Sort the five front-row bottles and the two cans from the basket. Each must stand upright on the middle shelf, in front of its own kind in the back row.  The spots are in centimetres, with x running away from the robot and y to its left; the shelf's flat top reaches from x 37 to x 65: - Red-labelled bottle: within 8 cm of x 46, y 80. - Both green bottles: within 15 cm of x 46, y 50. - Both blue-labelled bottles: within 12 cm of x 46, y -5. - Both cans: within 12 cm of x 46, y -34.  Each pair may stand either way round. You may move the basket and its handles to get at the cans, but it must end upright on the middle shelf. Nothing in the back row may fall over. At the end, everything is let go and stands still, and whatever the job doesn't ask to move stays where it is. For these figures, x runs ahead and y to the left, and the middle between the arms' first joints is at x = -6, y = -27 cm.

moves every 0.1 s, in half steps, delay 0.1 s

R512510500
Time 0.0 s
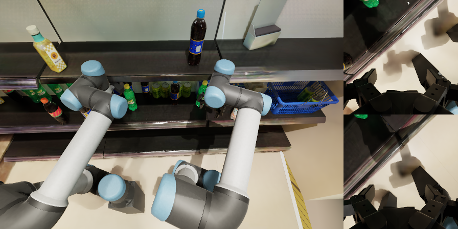C555 R552679374498600497576500435085 L427679372499600499578500437085

R542534499502500500500
R586570491504500499500
R622604476506500499500
R643628456506500497500
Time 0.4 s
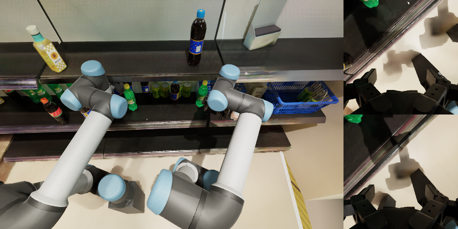C555 R564689373498600499576501435085 L427679372499600499578500437085

R643638438505500495500
R631638424505500495500
R605624418505500495500
R576602427
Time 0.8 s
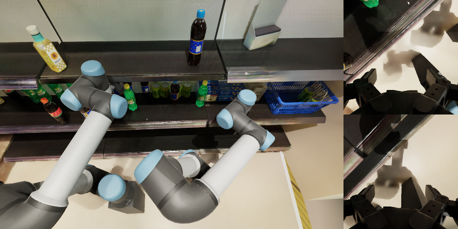C555 R589713361501600503576501435085 L427679372499600499578500437085

R544566450501502496500
R518532476
R503510493
R498504498
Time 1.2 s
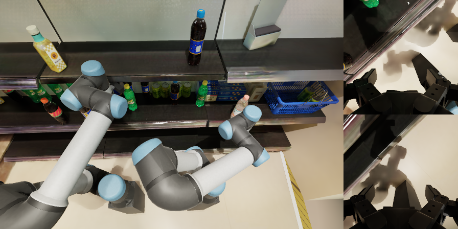C555 R594721355503600504576500435085 L427679372499600499578500437085

R498504498
R498504498
R498504498
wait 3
R510494508502498502500
R538478532510498500500
R583456568522498498500
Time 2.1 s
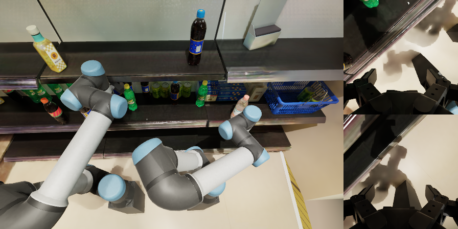C555 R596721356503600505576501435085 L427679372499600499578500437085

R632436602533496494500
R679420625541494491500
R721410635548490485500
R758408635553488480500
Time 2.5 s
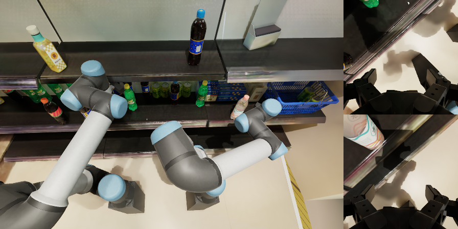C555 R625708377507596529579512440085 L427679372499600499578500437085

R676442584536492485500
R690446574535490482500
R717446569538488475500
R696452561535488478500
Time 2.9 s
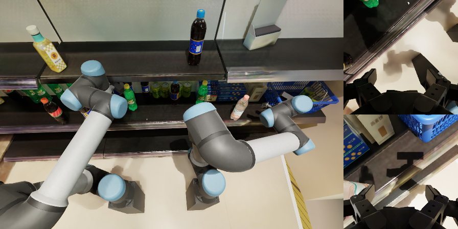C555 R663696393516583553585516449085 L427679372499600499578500437085

R686466542533488478500
R698470528534486474500
R760472523542484462500
R720486501534484463500
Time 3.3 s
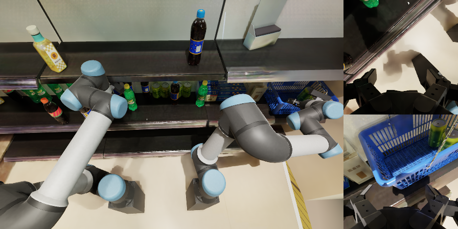C555 R701690400523566571591511460085 L427679372499600499578500437085

R677498489527488467500
R631504483520490474500
R579504486513494483500
R535504492507496493500
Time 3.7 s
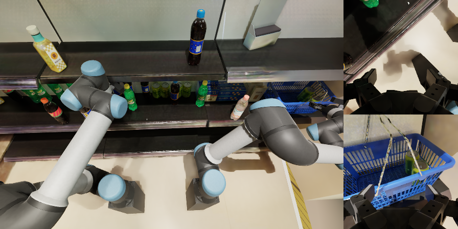C555 R727691398528551581594500467085 L427679372499600499578500437085

R510500498
hold
hold
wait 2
R502502510504490499460
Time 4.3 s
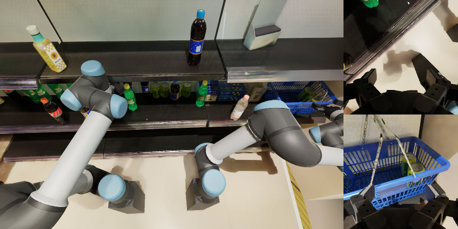C555 R728691397528550582595500467085 L427679372499600499578500437085

R502506522510480498460
R502506520508482497460
R502504522506488499460
R502502524504492499460
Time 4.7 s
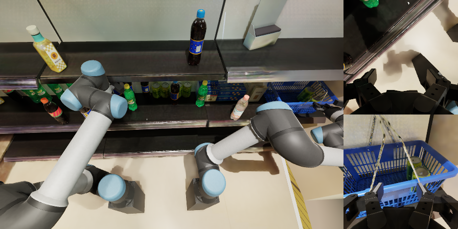C555 R728692401521546586597500476044 L427679372499600499578500437085

R502504534506488499469
R499504529506490499482
R499504531504492499500
R498502533
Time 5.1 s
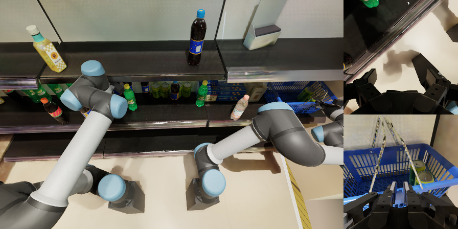C555 R728692405516543589598500482013 L427679372499600499578500437085

R498502537502496500500
R497502531
R495502529500498500540
R489500530500498500540
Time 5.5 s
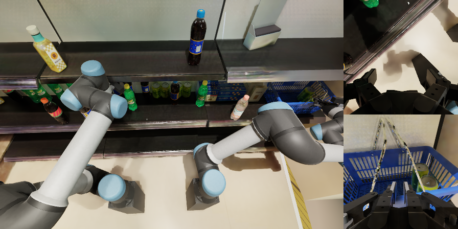C555 R728692411515542589599500483014 L427679372499600499578500437085

R480502524500498500540
R475502517500498500540
R471504509500500500540
R472500505500500500537
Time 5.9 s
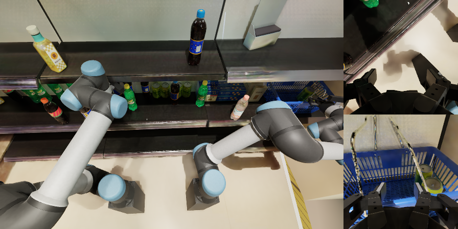C555 R725693414514543589599500484059 L427679372499600499578500437085

R484498503500500500526
R494494503500500500514
R511492504
R521494504
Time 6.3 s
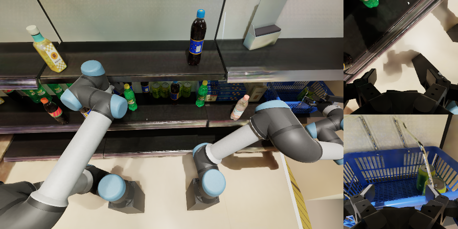C555 R724693414515542589599500484085 L427679372499600499578500437085

R529494505
R531494505
R531494505
R533496502
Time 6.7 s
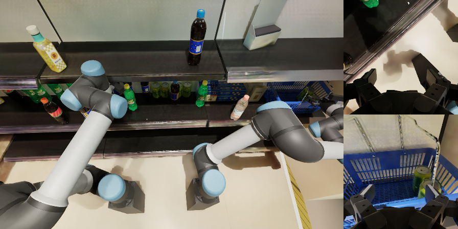C555 R729692414515542589599500484085 L427679372499600499578500437085

R533496502
R533498502
R533498502
R533498500
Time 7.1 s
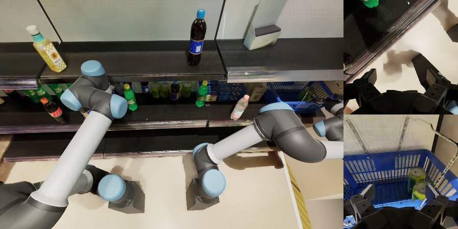C555 R735691415515542589599500484085 L427679372499600499578500437085

R533498500
R533500502
R533502502
R535502502
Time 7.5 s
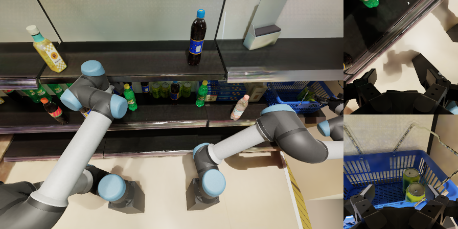C555 R741691415515542589599500484085 L427679372499600499578500437085

R533504500
R533506502
R531508501
R533510502
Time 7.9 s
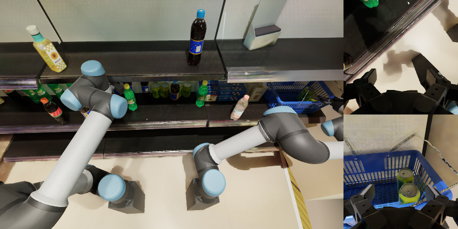C555 R747692416515542589599500484085 L427679372499600499578500437085

R533510500
R531510503
R531512501
R531514501
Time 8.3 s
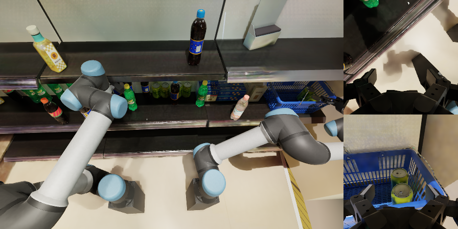C555 R752693416515542589599500484085 L427679372499600499578500437085

R531516501
R531516501
R529516501
R502498500496504501500
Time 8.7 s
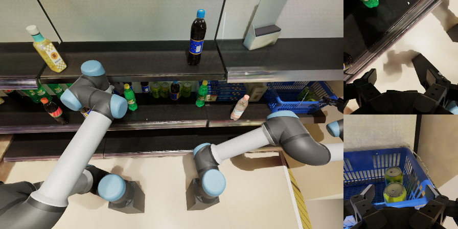C555 R757696416515542589599500484085 L427679372499600499578500437085

R475480498494508501500
R455466496490510502500
R453462498490510502500
R451460501490510502500
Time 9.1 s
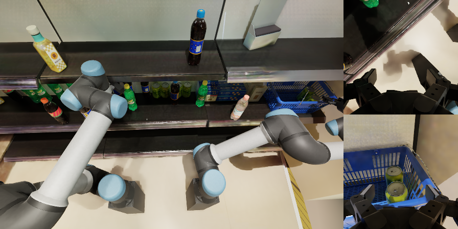C555 R752693416519547586598500479085 L427679372499600499578500437085

R451460501492512501500
R468470502494508501500
R484484503
R496494503
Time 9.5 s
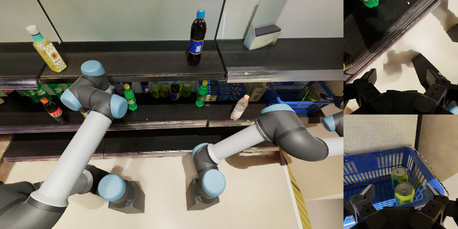C555 R747688415523550583596500473085 L427679372499600499578500437085

R496496503
R496496503
R496494503
R496496503
R498496502
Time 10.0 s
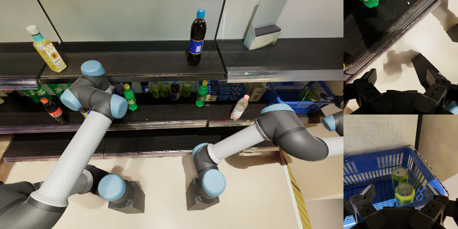C555 R746688416523550583596500474085 L427679372499600499578500437085

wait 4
L498504502
L491512508504494497500
L479526518507488495500
L466540526512480490500
L453552531516476489500
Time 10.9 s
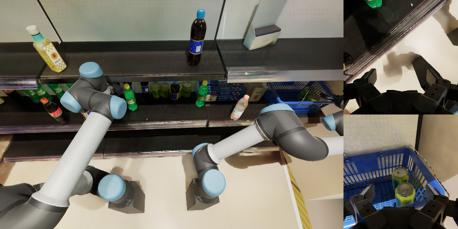C555 R746688416523551583596500474085 L424683374501600503581500442085

L439560531520472486500
L426564529522468486500
L415566523524466486500
L407568515526464487500
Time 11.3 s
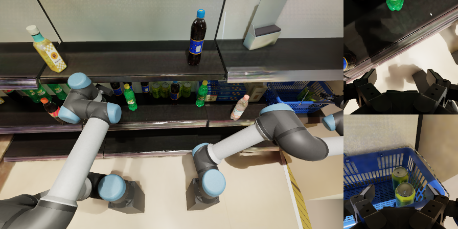C555 R746688416523551583596500474085 L411694379508598517591499459085

L401566503527464491500
L401564491529464491500
L403558481527466493500
L408552472528468495500
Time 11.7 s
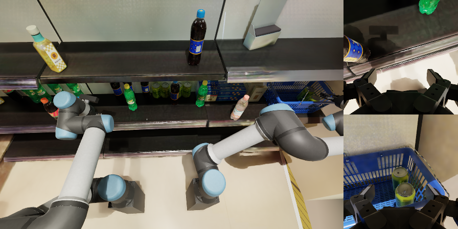C555 R746688416523551583596500474085 L394706379508593535598499480085

L417542466524472498500
L428536462522476498500
L445528463518480499500
L460520471514484500500
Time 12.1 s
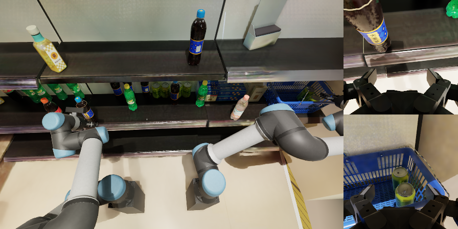C555 R746688416523551583596500474085 L380713372502587549600500496085

L476512480508490501500
L488504492504496501500
hold
hold
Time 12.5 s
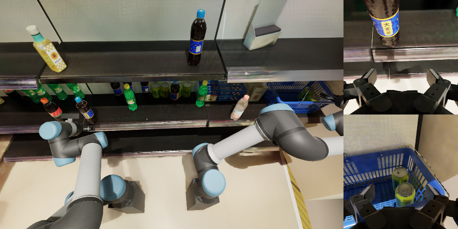C555 R746687416523551583596500474085 L377714370500585552600500500085

hold
hold
L492498503502498500500
L475492517508492501500
L447484532514486500500
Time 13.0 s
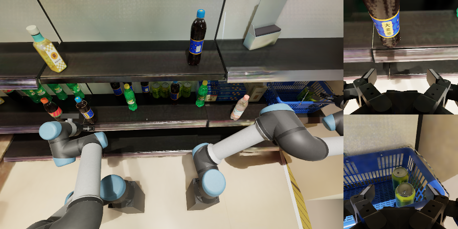C555 R746687416523551583596500474085 L376714371499585553600500501085

L419474547523480502500
L393470552527474501500
L375470549531470505500
L363474539531470505500
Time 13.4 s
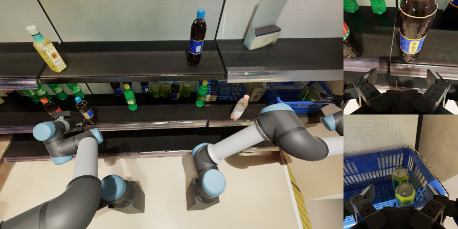C555 R746687416523551583596500474085 L359709379489575565599500516085

L361478527530470507500
L367484516528472507500
L383488505524476508500
L406494496519482507500
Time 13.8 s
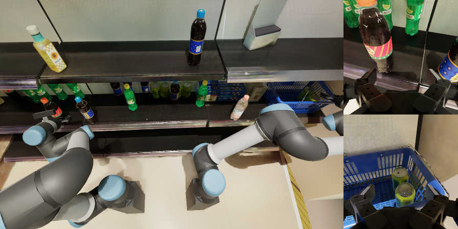C555 R746687416523551583596500474085 L335706382474562574594501533085

L440496496513490504500
L471498499506496501500
L490498502
L496498503
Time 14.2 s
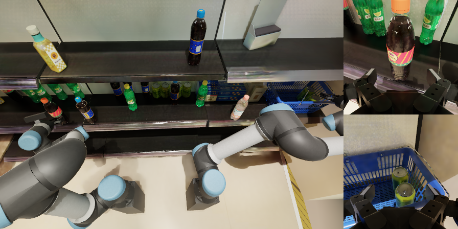C555 R746687416523551583596500474085 L328706381470558576593500537085

L496498503
hold
hold
hold
hold
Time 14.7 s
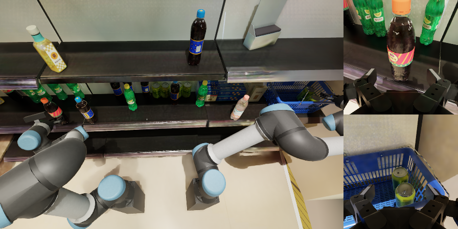C555 R746687416523551583596500474085 L328706382470557576593500537085

hold
L496502511
L492504522
L487506531
L488506526
L490504526
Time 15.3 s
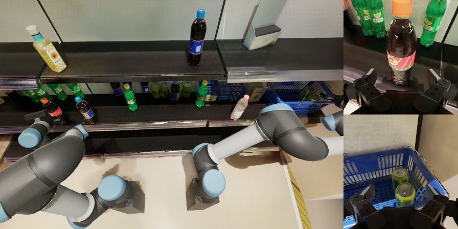C555 R746687416523551583596500474085 L326707386470558576593500537085

L491504528
L488504533
L488504526
L490504526
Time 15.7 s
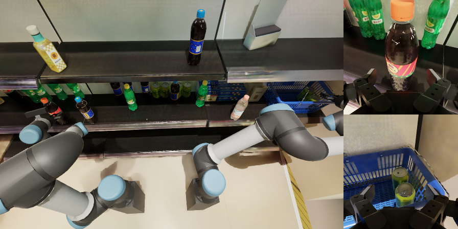C555 R746687416523551583596500474085 L324708391470558576593500537085

L491502528
L490502532
L491502528
L490504526
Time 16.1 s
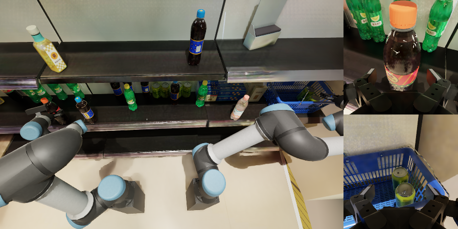C555 R746687416523551583596500474085 L322708395470558576593500537085

L490504526
L490502526
L492502526
L493500519
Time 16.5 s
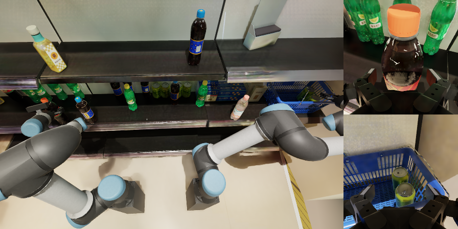C555 R746687416523551583596500474085 L320709400470557576593500537085

L496502513500500500460
L501500504500500500460
L502502502500500500460
L502500502500500500460
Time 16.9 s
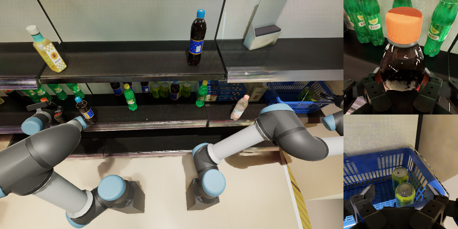C555 R746687416523551583596500474085 L319709401470557576593500537059

L502500500500500500460
L502500500500500500460
L502500500500500500460
hold
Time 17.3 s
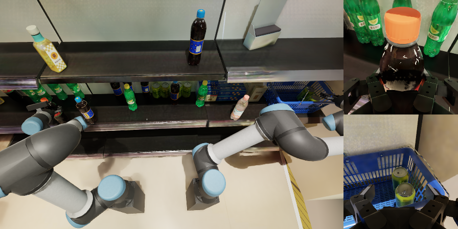C555 R746687416523551583596500474085 L319709401470557576593500537059

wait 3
L500466500
L500430500
L500434500
L498466500
L498492502
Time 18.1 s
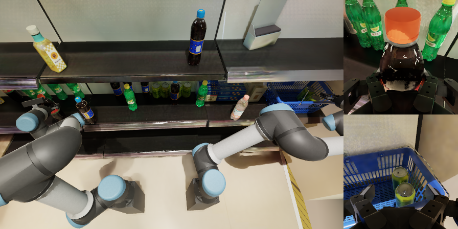C555 R746687416523551583596500474085 L320701401470558576593500537059

L498494502
L498494502
L496492501
L498494500
L498496500
hold
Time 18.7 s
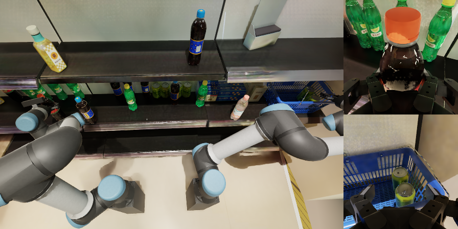C555 R746687416523551583596500474085 L320700401470558576593500537059

hold
L491496504
L468492514500496500490
L432488528500494500490
L396488541500490500490
L362490549500488500490
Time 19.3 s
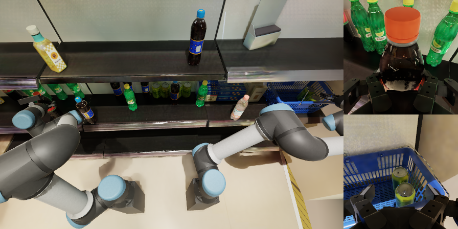C555 R746687416523551583596500474085 L310698405467557575592500540059

L338492549500484500490
L319496545498484498490
L305504537498482498490
L299512526498482498490
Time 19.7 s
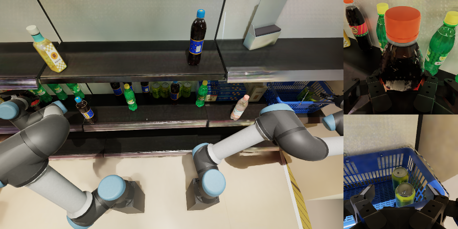C555 R746687416523551583596500474085 L279696414460557572587500548059

L301520511500482500490
L311524497500484498490
L327530486500484498490
L350532480500486498490
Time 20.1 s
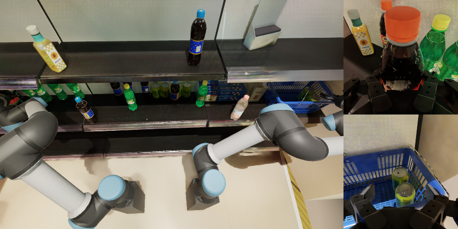C555 R746687416523551583596500474085 L245698415453557567582500557059

L376534475498488500490
L407528478498492498490
L442522484498494498490
L474514490
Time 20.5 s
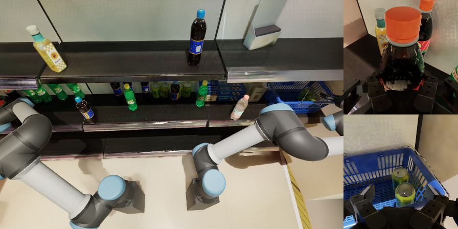C555 R746687416523551583596500474085 L226701411449557564578500562059

L493510497
L498508498
L498508500
L498508500
L498508500
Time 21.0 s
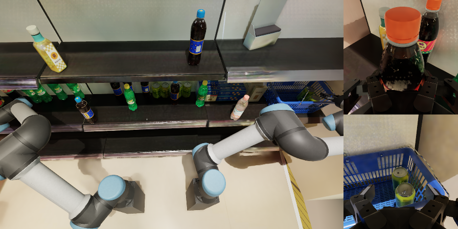C555 R746687416523551583596500474085 L226702411449558564578500563059

L500506500
hold
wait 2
L500514498
L500526498
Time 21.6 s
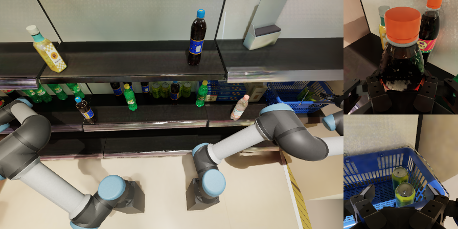C555 R746687416523551583596500474085 L226703411449558563578500563059

L500536500
L500524500
L500518500
L502514500
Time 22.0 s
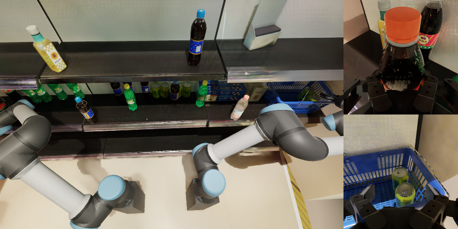C555 R746687416523551583596500474085 L225707410449558563578500563059

L502512500500500500526
L502508500500500500526
L500504500500500500526
L500504500500500500519
